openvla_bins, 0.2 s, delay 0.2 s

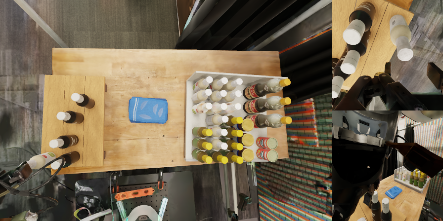R -437 173 535, -23 -15 96, -91 38 -16, 53. Camera 912, 14 -9 -99

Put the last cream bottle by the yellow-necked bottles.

126 129 143 128 128 128 166
